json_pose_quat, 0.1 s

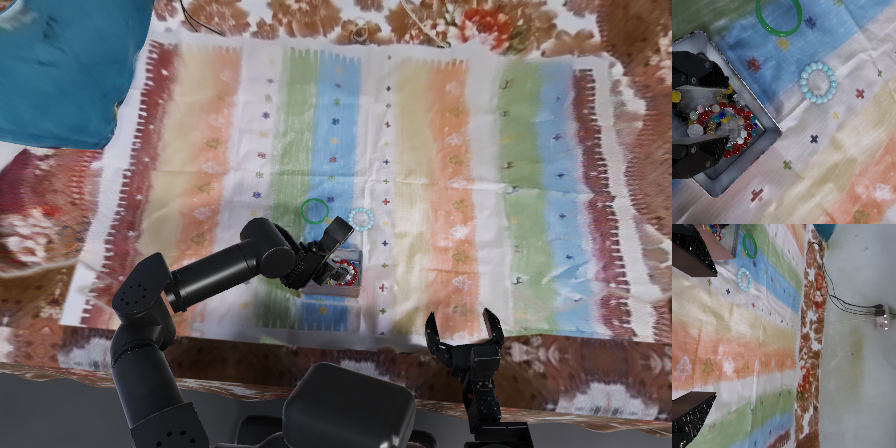R 372 -227 198, 94 14 -30, 16 -99 3, 82. L 480 48 66, 33 -27 -90, -62 -79 1, 18. Camera 54 33 1357, 38 1 -92, 8 -100 2
{"right": {"position": [0.372, -0.227, 0.198], "rotation": [0.037, -0.803, -0.071, -0.591], "gripper": 0.082}, "left": {"position": [0.480, 0.048, 0.066], "rotation": [0.077, 0.922, -0.317, 0.207], "gripper": 0.018}}

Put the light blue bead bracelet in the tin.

{"left": {"gripper": 0.020}}
